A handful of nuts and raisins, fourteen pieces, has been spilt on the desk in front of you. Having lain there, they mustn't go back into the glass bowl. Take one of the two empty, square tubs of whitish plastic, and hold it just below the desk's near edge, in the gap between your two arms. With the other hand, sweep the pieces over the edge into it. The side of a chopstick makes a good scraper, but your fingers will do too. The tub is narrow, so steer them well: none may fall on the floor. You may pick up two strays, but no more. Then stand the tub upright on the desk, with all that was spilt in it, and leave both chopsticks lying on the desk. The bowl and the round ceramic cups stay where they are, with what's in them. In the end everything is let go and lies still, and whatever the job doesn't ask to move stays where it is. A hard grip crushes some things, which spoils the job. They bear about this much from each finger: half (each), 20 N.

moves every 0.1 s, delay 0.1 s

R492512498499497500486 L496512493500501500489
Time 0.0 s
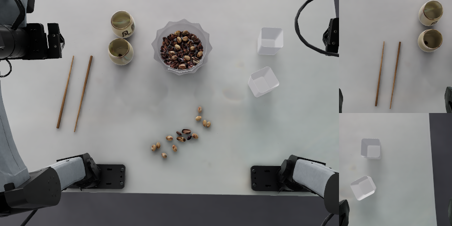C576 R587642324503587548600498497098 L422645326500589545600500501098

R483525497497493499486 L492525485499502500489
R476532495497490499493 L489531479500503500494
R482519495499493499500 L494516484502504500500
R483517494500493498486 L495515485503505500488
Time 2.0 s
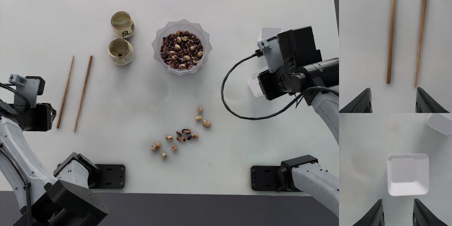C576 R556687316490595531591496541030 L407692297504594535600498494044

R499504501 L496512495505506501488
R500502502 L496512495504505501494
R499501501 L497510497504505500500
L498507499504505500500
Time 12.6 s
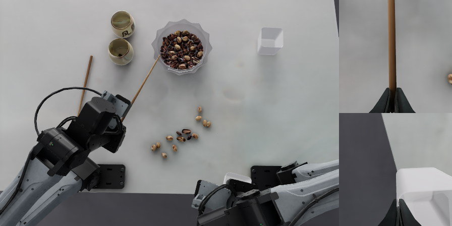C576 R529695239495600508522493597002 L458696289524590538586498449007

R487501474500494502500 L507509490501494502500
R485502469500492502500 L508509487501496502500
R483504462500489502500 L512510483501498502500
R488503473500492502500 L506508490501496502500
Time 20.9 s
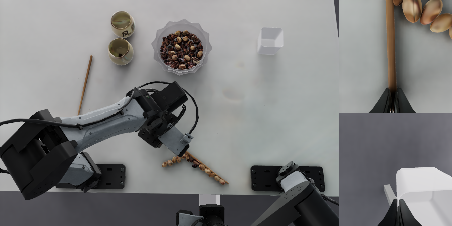C576 R517737230491596528501472596002 L487716285517597485439499421007

hold
hold
hold
L498499496501500500500
L495500491502499501500
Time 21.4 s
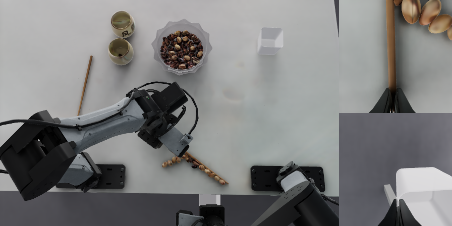C576 R517737230491596528501472596002 L487716284517598486439499421007

L492501488
L490502487
L490502488
L491502489
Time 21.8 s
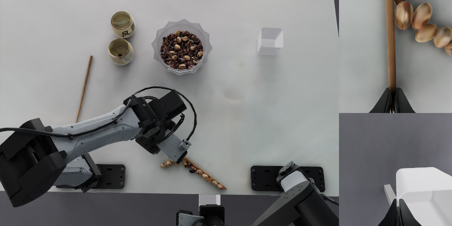C576 R517737230491596528501472596002 L485715280517598487439500421007

L491503490500498502500
L492503490
L492503490
L491503491
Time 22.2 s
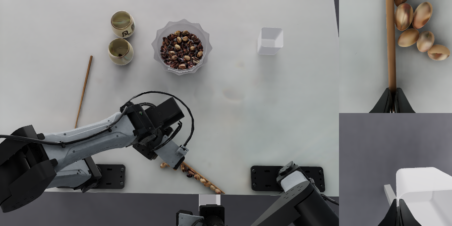C576 R517737230491596528501472596002 L484715277516598488440500420007

R499500500 L491503491
R498500500 L491503491
R493500500 L491503491
R489500500 L492503491
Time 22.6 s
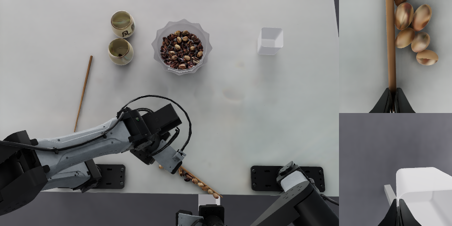C576 R517737229491596528501472596002 L482715274516598488440500420007

R485500501 L492503491500499502500
R485500501 L492503491
R484500501 L492503491
R484500501 L491503492
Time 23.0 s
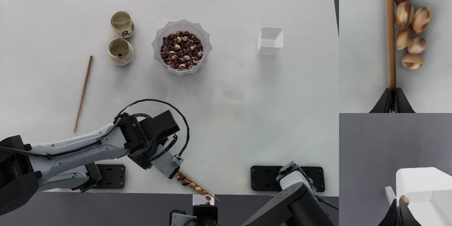C576 R512737229491596528502472596002 L480715271516598489440500420007

R483500501 L491503492500498502500
R483500502 L492503492
R484500502 L492503492
R487500502 L493503493
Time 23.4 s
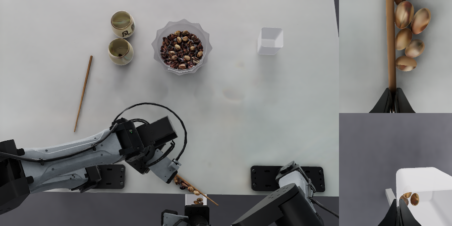C576 R506737229491596528502473596002 L478715268516598489441501420007

R489500501 L493503494
R493500501 L495503496
R494500501 L495503497
R493500501 L495503497
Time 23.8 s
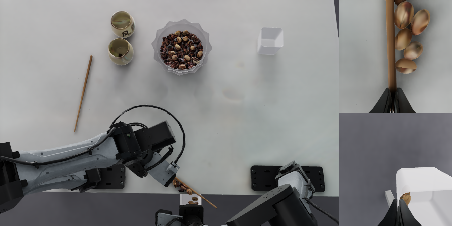C576 R503737230491596528501473596002 L477715267516598489441501419007

R491500501 L494503496
R491500501 L494503495
R494500501 L495503497
R497500500 L496503498
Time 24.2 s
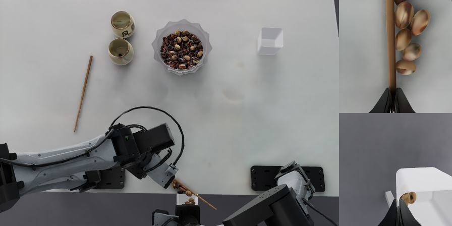C576 R500737230491596528501473596002 L477715266516598489441501419007

L496504499
L496504499
L497503499
L497503500
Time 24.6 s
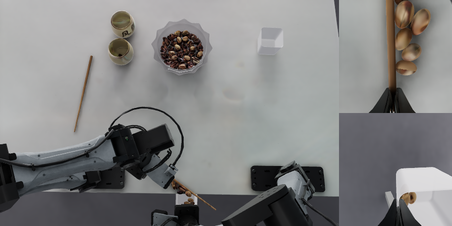C576 R500737230491596528501472596002 L476715265515598489442500419007

L498503500
L498503500
L497502500
L498502500
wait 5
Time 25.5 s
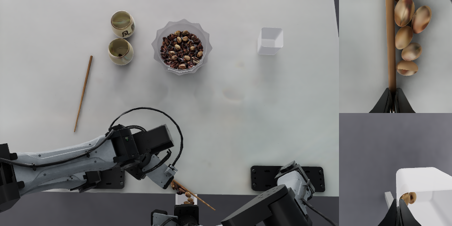C576 R500737230491596528501472596002 L476716265514598489442499419007

hold
hold
hold
hold
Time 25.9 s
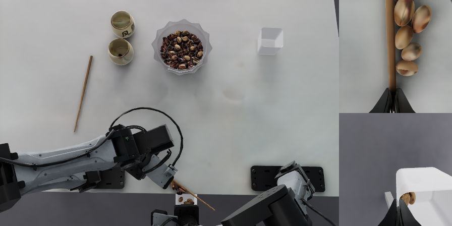C576 R500737230491596528501472596002 L476716265514598489442499419007

hold
hold
hold
R493500501 L498500497501499501500
R486500501 L496500494
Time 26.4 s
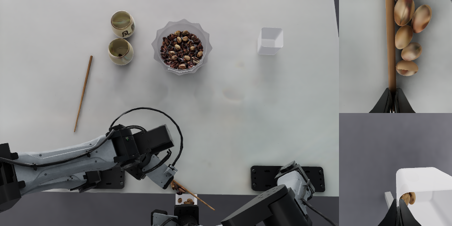C576 R500737230491596528501472596002 L476716265514598489442499419007

R482500502 L496500492
R483499504 L496498492
R484500504 L496498492501497500500
R484500504 L497497492501497499500
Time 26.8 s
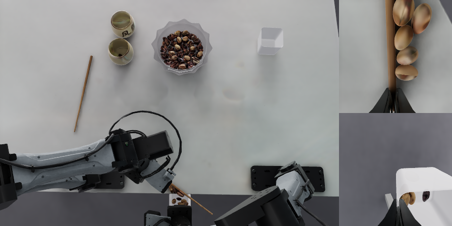C576 R494737229491596528501472596002 L474717262512599489441499419007

R484500503 L497497492501497499500
R485500504 L497497493501497499500
R484500504 L498497492500497499500
R484500504 L498498492500496499500
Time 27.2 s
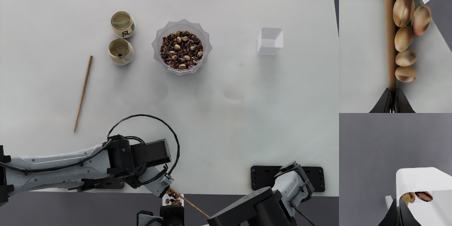C576 R489737229491596528501472596002 L472717260511599490441499419007

R484500504 L497497492500496499500
R485500504 L497497492500496499500
R486500504 L497497492500497498500
R486500504 L498497492500497498500
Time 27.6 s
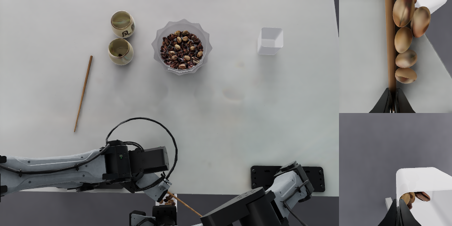C576 R484737229491596528501472596002 L471717257511599491442499418007

R485501504501500500500 L498497492500497498500
R485501505 L499497492500496499500
R485501505502501500500 L498497492500496499500
R486500505 L498497492500496499500
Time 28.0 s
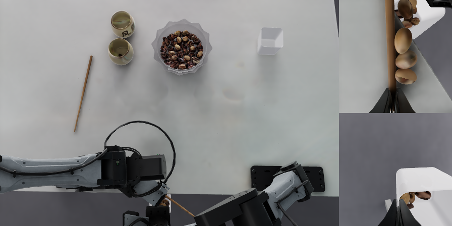C576 R480737229491595528500472596002 L469717254511599491442499418007

R485501505502501501500 L498497492500496498500
R484501505 L498497492500496498500
R484501506502500500500 L498497493500496498500
R484501506 L498498493500496499500
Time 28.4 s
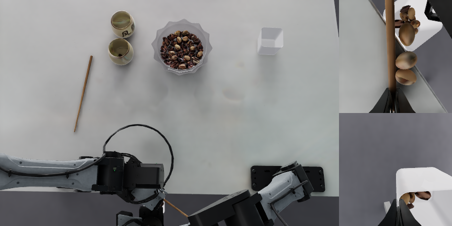C576 R475738229491595530500470595002 L468717252511599492443499418007

R483500505502501500500 L499498493500496499500
R484500505 L499498493500496499500
R488501505 L499497495500496498500
R491501505 L499497495500497498500
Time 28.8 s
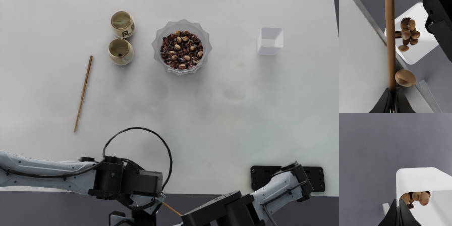C576 R470738229491595531500469595002 L467717249510599492444499417007

R492501505502500500500 L500497496499497498500
R490501505 L500497496499497499500
R491501505 L500497496
R494500505 L500497494
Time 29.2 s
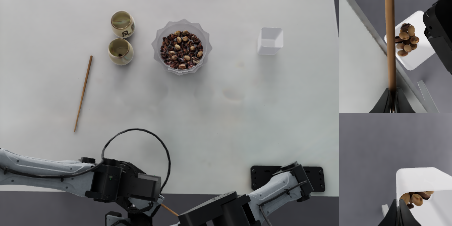C576 R467738229491594532500468595002 L466717248510599492445499417007

R496500505 L500497493500498498500
R498500504 L500497495500497498500
R498501504 L501497497500497498500
R499501504 L502498499500497498500
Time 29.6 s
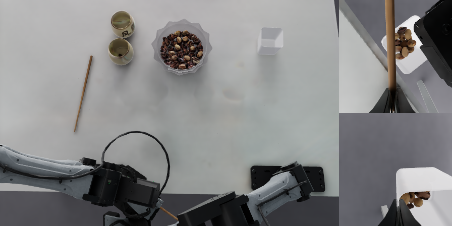C576 R466738229491594533500467594002 L465717246510599492445499417007

R499501504 L502498499
R499501504 L502498499
R499500502 L502497499
L502498499
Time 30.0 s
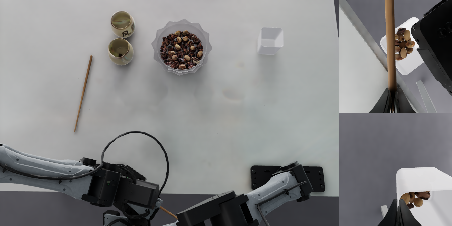C576 R466738230491594533500467594002 L465717246510599493446500416007

L502498499
hold
hold
hold
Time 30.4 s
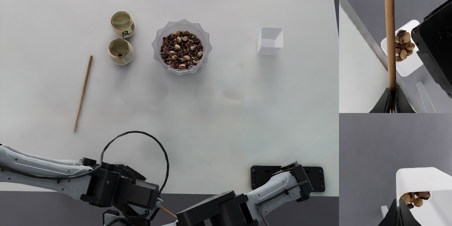C576 R466738230491594533500467594002 L465716246511599493447500415007

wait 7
R500499493495500500500 L502494501498500499500
R500498487490500501500 L503488502498500497500
R502495479485500501500 L509482514498494496500
R504491475481500501500 L515478525498488496500
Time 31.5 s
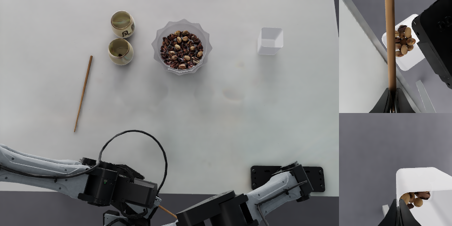C576 R466739229491595530500470595002 L464715248511599493448500414007

R505490479484500500500 L513482521498491497500
R507472484487500501500 L508489520498493498500
R508456488490501503500 L504494523498492499500
R510445491491501504500 L503495527498490499500
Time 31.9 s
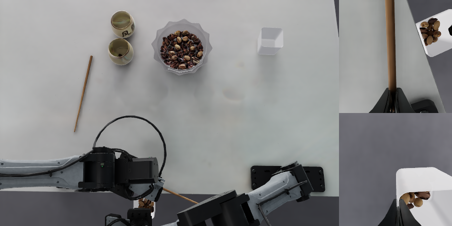C576 R468738225494598520500480598002 L466711257514599496463502407007

R511442491491501504500 L503495527498490498500
R513445492492500503500 L502496528497490499500
R515449492492500502500 L502497528497490499500
R516450492493501502500 L502497528497490499500
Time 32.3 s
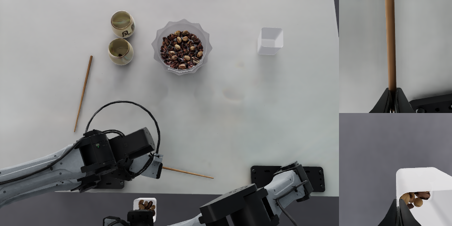C576 R470722224492599515500485599002 L465710267514599499481502402007

R517450491493501502500 L503497529498490498500
R515449491492501502500 L505495530499490497500
R518453498492502504500 L506495533499488496500
R519456506492503505500 L505496535499487496500
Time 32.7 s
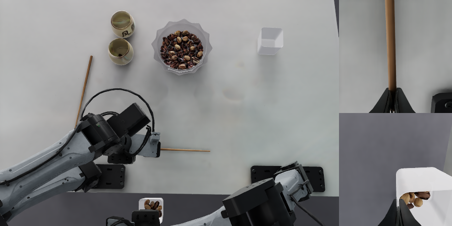C576 R476710225495599513500487599002 L463710277511599499497500400007

R522463510493504504500 L505497532499488497500
R527477520495505502500 L505501524500492497500
R531490526496505501500 L506506519500494497500
R535496530496505500500 L505509516499495498500
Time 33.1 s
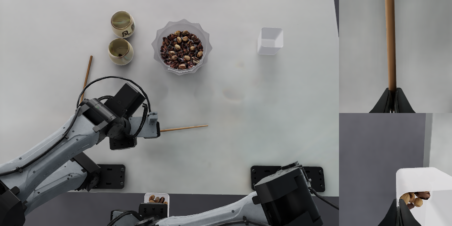C576 R482700230492599510505490599002 L462711286512599502512500401007

R523494519496503502500 L503507510499497499500
R521493518496502502500 L502507505
R524495520496502502500 L503508504
R530496528496504502500 L501512502
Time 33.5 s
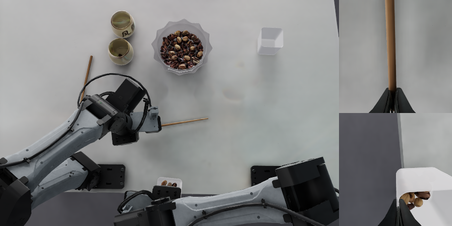C576 R489700240494599511510490599002 L463712289512599503515501401007

R521495519496502502500 L498512499
R521495518496501503500 L496510496497499501500
R523498518496501502500 L497507497497499501500
R526498521496502502500 L498506497
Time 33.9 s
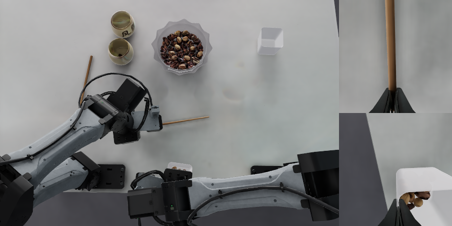C576 R495700249494599511515490598002 L464714290513599503515501401007

R521497517497502502500 L498506497
R516502510497500502500 L498505498
R513507505496500502500 L498505498
R512510503496500502500 L499504498
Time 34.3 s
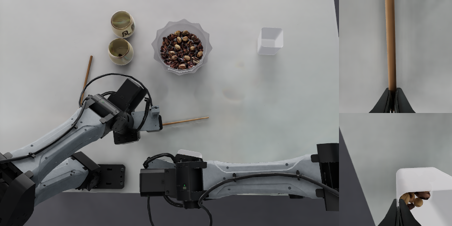C576 R500701257494599511518490598002 L463715290512599502515501401007

R511508501496500502500 L500502498
R508503498497499502500
R506503496497499503500
R504504495497499503500
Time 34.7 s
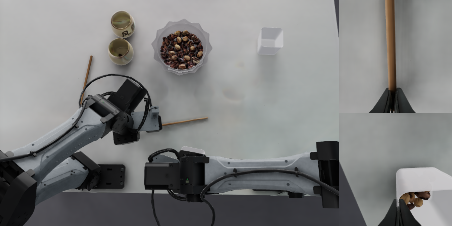C576 R502704259495599511519491598002 L463715290512599502516500401007

R505506495497499502500
R505507495497500502500
R505507495497500502500
R506505495496500501500
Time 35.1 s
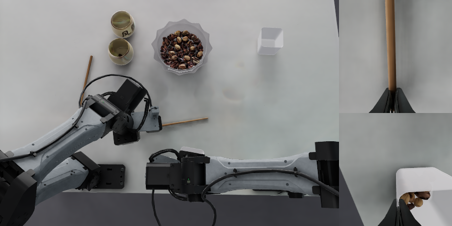C576 R502705259493599511518491598002 L463715289512599501516499401007

R506503495497500501500
R506503495497500501500
R506503495497500501500
R506503495497500501500
R505503496497500500500
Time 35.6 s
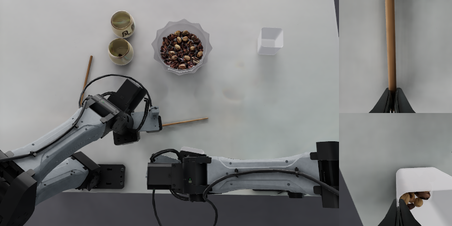C576 R502705259492599511518491598002 L463715289512599501516499401007

R505503496497500499500
R505503496497500498500
R504503496497500498500
R504503496
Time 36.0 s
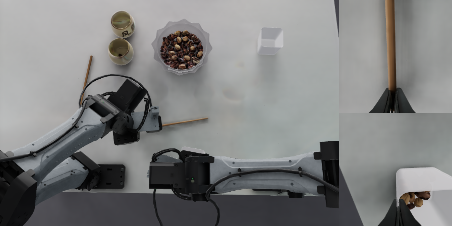C576 R502705259491599510519492598002 L463715289512599501516499401007

R503503497
R503503497
R502503497
R502503497
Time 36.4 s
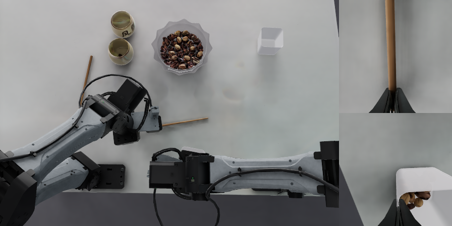C576 R502705259491599509518493598002 L463715289512599501516499401007

R502503497
R502503497
R502503497
R502503497
R502503497
R502503497
R502503497
R502503497499500499523 L500500500500500500526
R502503497499500499523 L500500500500500500526
R499499500501500500513 L500500500500500500515
R494496503502500502500
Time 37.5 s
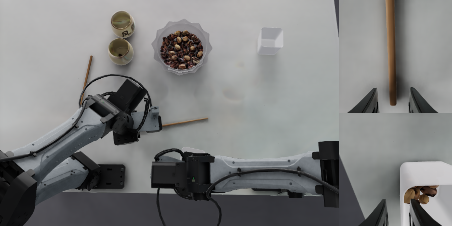C576 R505707257494600506518495598024 L463715289512599501516499401031

R494496504503500502500
R494496504503500502500
R493487504 L500495500
R491477505 L500490500
R498462503502500502500 L500473501
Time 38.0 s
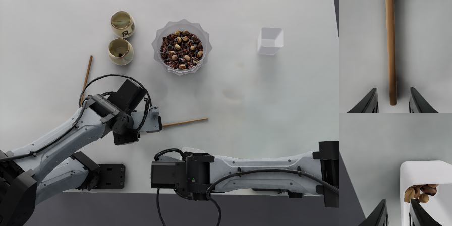C576 R505706257495600506518495598024 L463715289512599501516499401031

R504452501502500503500 L503455504
R512443499502500505500 L509440511505500496500
R513436498502500508500 L510435511505500495500
R506454498502500508500 L508454509504500496500
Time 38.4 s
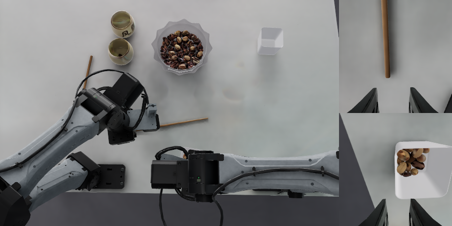C576 R510693257499600506518495598024 L462703288510599498516497401031

R498474499502500508500 L507474508504500497500
R497490500502500504500 L503489504
R498493500502500503500 L502492503
R498493500502499503500 L503492503
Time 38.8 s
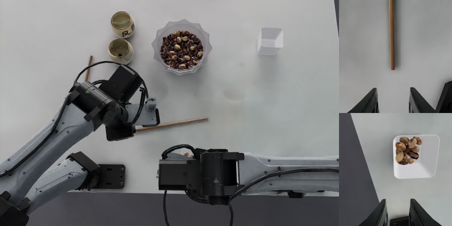C576 R511685257495600506519495598024 L463696289512599500516498401031

R498493500502499503500 L503492503
R498493501502499503500 L502493503
R499494501 L501495502
R499496501 L501497501
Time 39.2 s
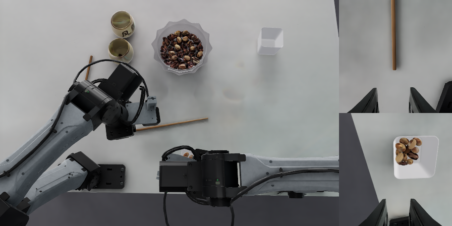C576 R511685257494600507518494598024 L463695290512599501516499401031

hold
hold
hold
hold
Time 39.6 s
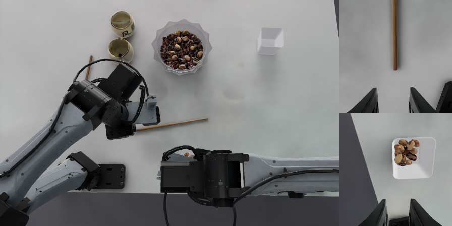C576 R511684257492599508518494598024 L464694290513599501516499401031

hold
hold
hold
hold
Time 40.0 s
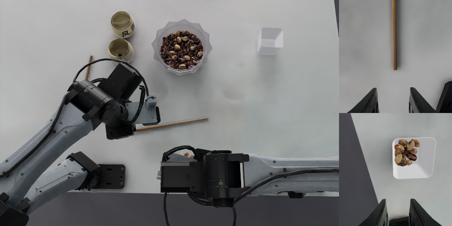C576 R511684257492599508518494598024 L464694290513599502516500401031

hold
hold
hold
hold
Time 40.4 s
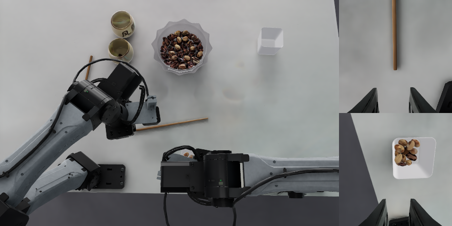C576 R511684257492599508518494598024 L464694290513599502516500401031

hold
hold
